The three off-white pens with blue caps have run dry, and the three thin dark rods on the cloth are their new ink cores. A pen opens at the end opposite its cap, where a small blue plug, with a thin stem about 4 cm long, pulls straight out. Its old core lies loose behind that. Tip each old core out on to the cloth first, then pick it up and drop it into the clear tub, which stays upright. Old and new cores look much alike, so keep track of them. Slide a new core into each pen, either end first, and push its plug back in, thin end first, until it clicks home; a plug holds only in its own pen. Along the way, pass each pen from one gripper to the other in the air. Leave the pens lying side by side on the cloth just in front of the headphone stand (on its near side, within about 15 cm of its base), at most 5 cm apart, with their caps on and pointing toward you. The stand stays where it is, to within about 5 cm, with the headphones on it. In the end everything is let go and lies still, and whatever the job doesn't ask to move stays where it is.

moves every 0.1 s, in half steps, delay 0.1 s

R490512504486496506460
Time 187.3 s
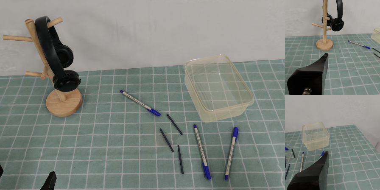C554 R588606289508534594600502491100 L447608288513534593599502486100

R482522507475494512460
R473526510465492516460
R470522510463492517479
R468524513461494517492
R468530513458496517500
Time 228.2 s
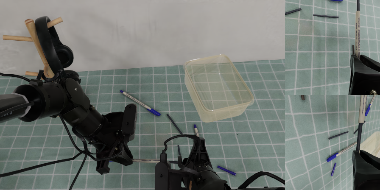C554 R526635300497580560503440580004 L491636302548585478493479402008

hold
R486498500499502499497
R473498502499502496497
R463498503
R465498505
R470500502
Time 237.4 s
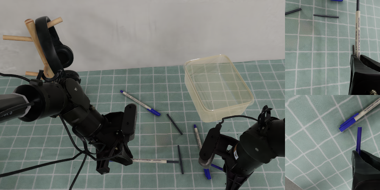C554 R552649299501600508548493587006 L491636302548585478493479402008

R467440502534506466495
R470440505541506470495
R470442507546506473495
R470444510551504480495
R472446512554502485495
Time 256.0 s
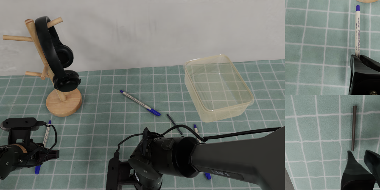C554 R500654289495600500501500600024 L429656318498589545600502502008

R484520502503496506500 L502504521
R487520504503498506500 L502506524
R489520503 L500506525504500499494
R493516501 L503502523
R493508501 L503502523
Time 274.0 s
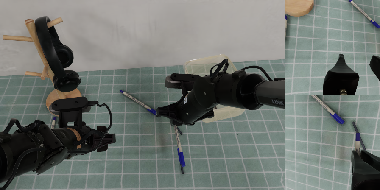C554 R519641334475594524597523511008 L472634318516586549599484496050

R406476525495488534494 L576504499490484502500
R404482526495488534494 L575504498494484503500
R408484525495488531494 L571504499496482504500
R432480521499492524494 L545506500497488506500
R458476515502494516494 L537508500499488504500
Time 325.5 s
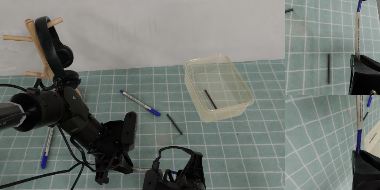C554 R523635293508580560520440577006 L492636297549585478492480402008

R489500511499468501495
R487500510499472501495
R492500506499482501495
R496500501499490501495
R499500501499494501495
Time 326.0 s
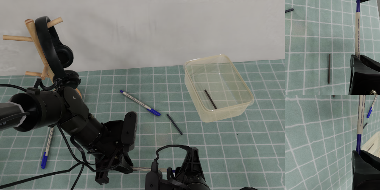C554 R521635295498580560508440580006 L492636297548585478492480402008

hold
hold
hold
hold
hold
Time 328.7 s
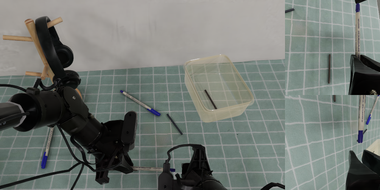C554 R523637296484578560504440580017 L492636298549585479492480402008

R501500499499498501484
hold
hold
hold
hold
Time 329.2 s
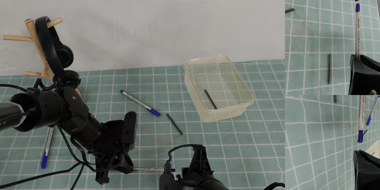C554 R523636295483579559504440580000 L492636297549585479492480402008

R473500502
R446500503
R425500505
R419502505
R405498502 L506498497
R390492501500494506500 L511496491
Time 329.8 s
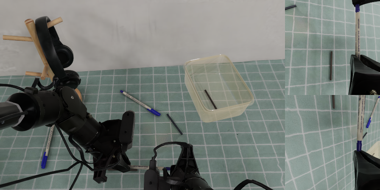C554 R517638297487579560506440580000 L490637299547586480493481402008

R401490493499490510500 L515492487496504496494
R415486487497486511500 L521490481494504494494
R419482482496482516500 L527488479493506493494
R422482482497480517500 L528488477491506492494
R449482481497480517500 L529488478493506490494
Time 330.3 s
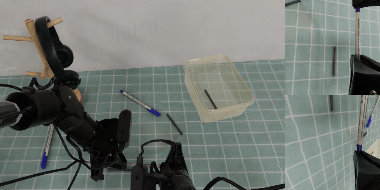C554 R514639300496579562507439579000 L488638300545587482495482402008

R476482479499480518500 L529488478493506490494
R496482479499482518500 L528488480494506492494
R504486482499486516500 L522490483494504494494
R507490487497488511500 L513494490496502496494
R499492493497492509500 L504496496
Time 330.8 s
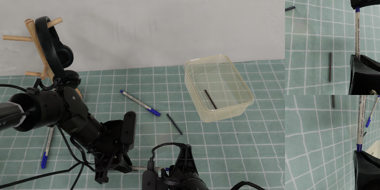C554 R517638297489578561505439579000 L491637298548586479493480402008

R500492494499494507500 L497500506
R504494496500496506500 L493504510
R510496496499496504500 L493504510
R511498497 L492504511
R516500498 L492506509
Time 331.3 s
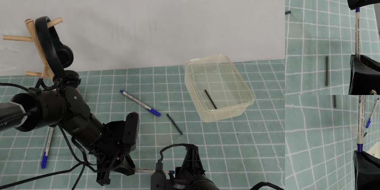C554 R519637296483579560505440580000 L493635296549584476491478403008

R516500498 L492506509
R516500498 L492506509
R514500500 L493504504
R508500500 L494504503
R503500500 L496502501
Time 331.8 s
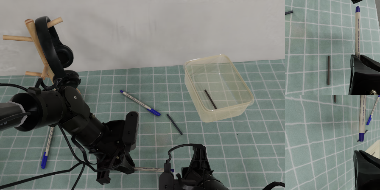C554 R523636296483579559504441580000 L492636297549584478492479403008

R500500500
hold
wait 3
L480500506503486508494
L461500515509472517494
L446498520513462521494
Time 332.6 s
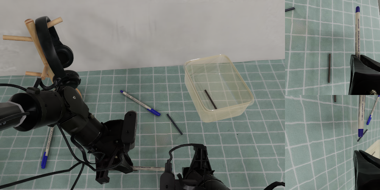C554 R523636296483579559504441580000 L491636298547586480496480402008

L442492525517458522494
L442494525517456520494
L442498525517454520494
L442500525517454517494
L444498526517454514494
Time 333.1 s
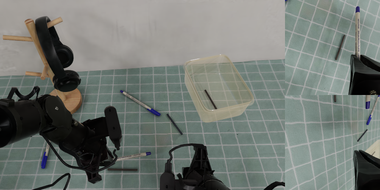C554 R523636296483579559504441580000 L480637303536593501527491404008

R479510507497504489524 L442502527516454513494
R456522513491506477524 L441504529517452511494
R439532519481510471516 L441506529516452510494
R438536518474512469500 L442506527516452507494
R441540515464512476500 L441508529516450504494
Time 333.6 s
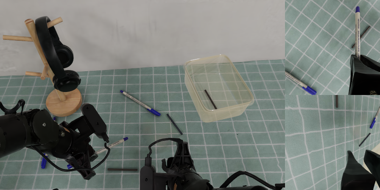C554 R517639298490582556502443582024 L469639307525595518555502416008

R445540513459512482500 L441510529516450504494
R448538510455508489500 L441512529516450501494
R448536508452504495500 L441514529516450498494
R451534505451498502500 L441518529514452497494
R451532502451496508500 L442524527513452496494
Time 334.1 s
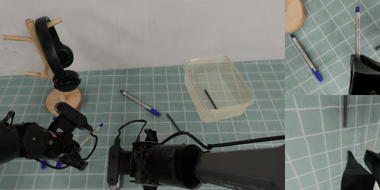C554 R503645303502594534505466594024 L458641313513593533580510441008

R452528501453492513500 L444528526511452494494
R450526499455492517500 L445532525510452490494
R465518496468492513500 L448532522510456490494
R479510493482494507500 L454528519510462490494
R490504490492496503500 L462522516508466491494
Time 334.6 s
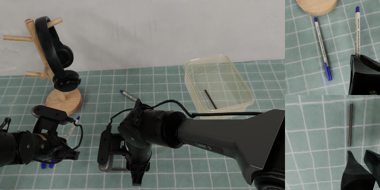C554 R494650305493600504504496600024 L445648319503591542596509475008

R493502493 L477514509506480494494
R493502493 L482512507506484494494
R494502494 L483512506504486496494
R496502496 L483512506504486496494
R497502497 L484510504504488496494
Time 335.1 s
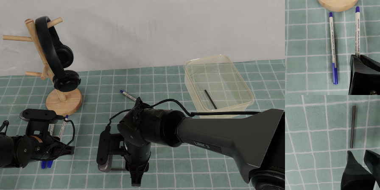C554 R494651305492600502503498600024 L440651321500589545599505490008

L486510506504488496494
L487510504504488496494
L487510504504490496494
L490506504503492497494
L496502501
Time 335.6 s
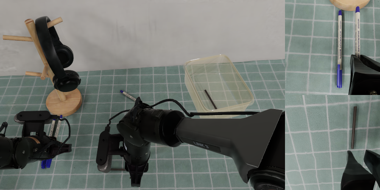C554 R494651305492600501503499600024 L437654322498589546600502499008

hold
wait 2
R494512500 L499506504
R489522500 L497510506
R486528500 L497514506
R486524500 L497510506
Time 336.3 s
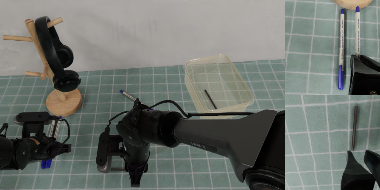C554 R493652305493600501503499600024 L436655323498589546600502500008

R486518500 L499508507
R487516502 L499508507
R487516502 L499510510
R489516503 L497512511
R489516503 L496512513
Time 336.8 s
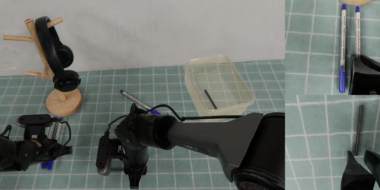C554 R493658305494600500502500600024 L436658322498589546600502501008

R490510502 L497506514
R490504502 L499500513
R492504500 L500498508
R492504500 L500498506
R492504500 L500498506
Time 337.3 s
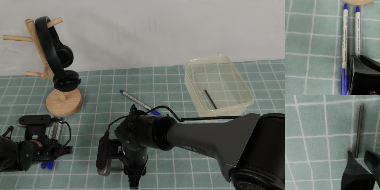C554 R492658305494600500502500600024 L436660323498589546600502501008

R492504500 L500498506
R493504499503502503476 L499498504501500501514
R496504499501502501476 L500498503501500501509
R500504497500502500490
R506504497
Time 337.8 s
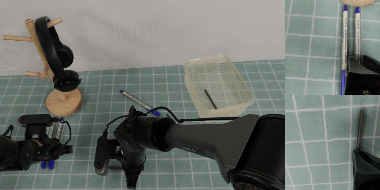C554 R491658305492600502503498600004 L436660324498588547600502501017

R506504497
R506504497
R506504497
R506504497
R506504497
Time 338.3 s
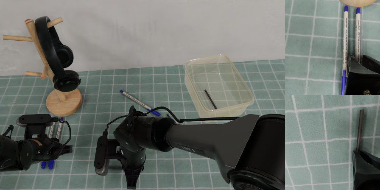C554 R491658305491600502503498600004 L435659324497588547600502501017

R504504499
R504502499
R503502497
R503502497
R503502497
R504502499
R503502497
R503502497
R511470508503504503497 L501474499507500501500
R520440517504510507497 L501448499514502500500
R541416543507524510497 L517424483520506500534
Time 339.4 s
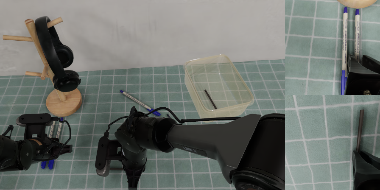C554 R491658305492600502504499600004 L435659324497588548600502501017

R553396574510536515497 L534412466523510500534
R565388594513546518497 L548410451523516500519
R569390598516548518497 L555412444525520500500
R560404584514544517497 L536444460517514500500
R552416573514538517497 L517476477507506499500
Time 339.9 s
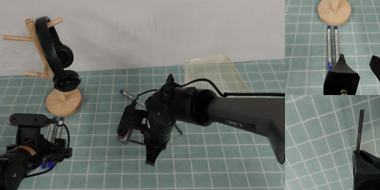C554 R506643317488599508530496595004 L443640318503578563600503492050

R546424567513532515497 L504494490
R546430570514532514497 L501498493
R546432573514532514497 L501500493
R546434570514532514497 L501500493
R550440572514532514497 L500500494
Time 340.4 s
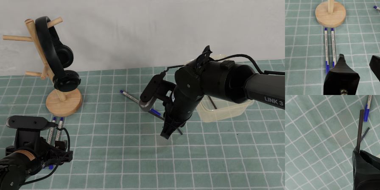C554 R516634327486598515549494587004 L444638316504576565599503490050

R552444573514534514497
R549446573516532513497
R549452576516532513497
R552454581516532513497
R552454587516534513497
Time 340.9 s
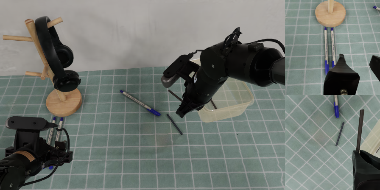C554 R530630339487597521569493572004 L445638316504576565600503491050

R553460589517534511497
R555470587514532511497
R556474586513532510497
R539472569514522508497
R539480566513524507497
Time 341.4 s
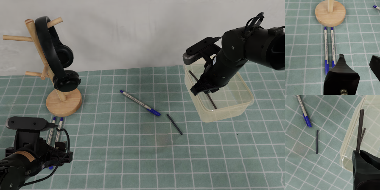C554 R542629352490596527583494555004 L445638316504576565600503490050

R542488572511526508497
R549494579511530508497
R542512569507528507497
R527522555506522506497
R515524545504518504497
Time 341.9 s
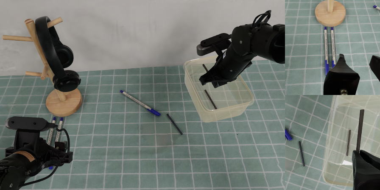C554 R551635361493596527592496539004 L445638316504576565600503490050

R507504538507510504497
R505496535509508506497
R505494535510508504497
R502496535510508504497
R500494534510508504497
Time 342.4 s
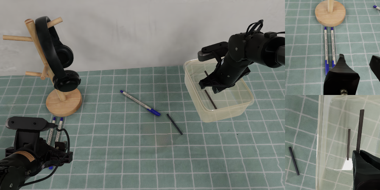C554 R553644362495597523594498533004 L445638316504576565600503490050

R500488534510506504497
R500484534510506504497
R502484535510506504497
R502484535510506504497
R502484533510504504497
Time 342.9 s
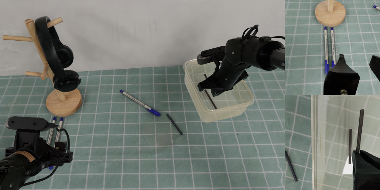C554 R553648363495598521596498530004 L445638316504576565600503490050

R500478531510504504497
R500474531511502503497
R499470530513502504523
R499468530513502504523
R499468530513502504515
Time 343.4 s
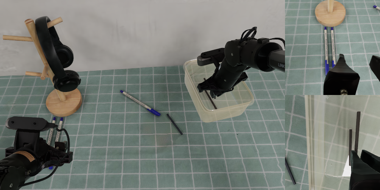C554 R553650363495598520596499529018 L445638316504576565600503490050

R499468530511502503500
R499470527510502504500
R499476518509502503500
R499484510
R499492504
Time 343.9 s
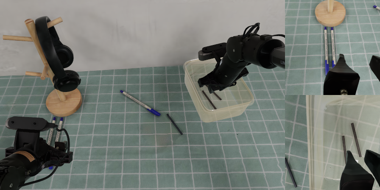C554 R553647366494597525596499528026 L445638316504576565600503490050

hold
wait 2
R500468500504500501500
R500438500510500501500
R500416497514500503500
R503414494514500503500
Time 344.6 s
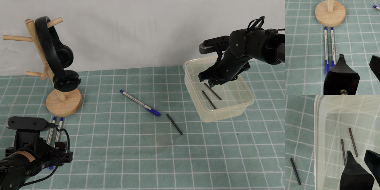C554 R553639367493595530596499527026 L445638316504576565600503490050

R474440492510490504520
R448464491509482503520
R432482487504478501509
R415490487504472501500
R409492490504470501500
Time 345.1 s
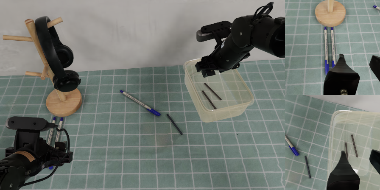C554 R546628367488592537594499534045 L445638316504576565600503490050

R407494493506470503500
R435502492501478501500
R436520491500478500500
R429530492499476499500
R416536491500474500500
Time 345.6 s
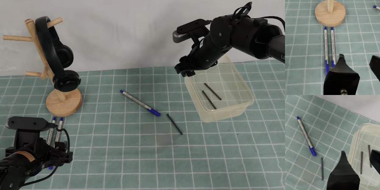C554 R530625366480590538587499549045 L445638316504576565600503490050

R436530491499480499500
R436534491499480499500
R432540495500478500500
R424548492500474500500
R442542491497480500500
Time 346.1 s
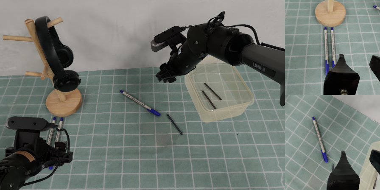C554 R516630365474590536580499560045 L445638316504576565600503490050

R442544491499480499500
R433548491500478500500
R431552491500478500500
R446546489499482499500
R453542491500484500500
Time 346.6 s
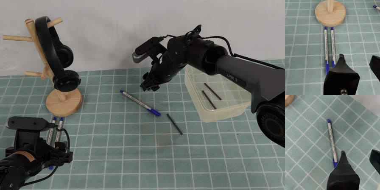C554 R504638364469589533571499570045 L445638316504576565600503490050

R457538489500486500500
R463536492500486500500
R466534492500488500500
R470530493500490500500
R476526493500492500500
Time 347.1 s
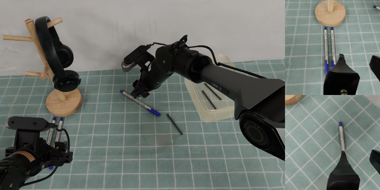C554 R496644363465589531566499575045 L445638316504576565600503490050

R479522493500492500500
R479522493500492500500
R480522495500492500500
R480522492499492499500
R486520492499492499500
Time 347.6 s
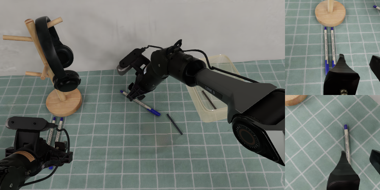C554 R493646364464588531564499577045 L445638316504576565600503490050

R490516490499494499500
R494516489497496497500
R496514490
R496514490
R498516490
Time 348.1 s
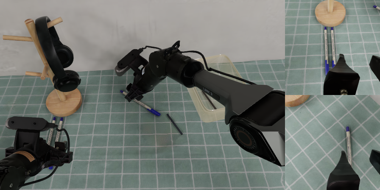C554 R492646364463588531563499578045 L445638316504576565600503490050

R500514492
R501510493
R501506496
hold
hold
